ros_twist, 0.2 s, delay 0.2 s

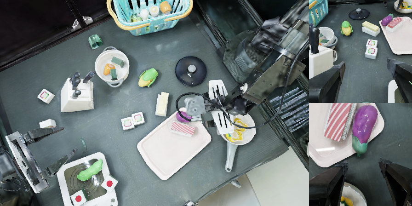R -87 -207 61, 11 26 -96, 93 -37 0, 43. L 26 176 164, 9 -95 -29, -100 -8 -4, 60. Camera -112 -10 700, 21 -11 -97, -49 -87 0

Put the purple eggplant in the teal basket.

right_twist: {linear: {x: 0.018, y: 0.031, z: -0.047}, angular: {x: -0.02, y: 0.03, z: 0.02}}
right_gripper: {position: 0.043}
left_twist: {linear: {x: 0.000, y: 0.000, z: 0.000}, angular: {x: 0.00, y: 0.00, z: 0.00}}
left_gripper: {position: 0.060}
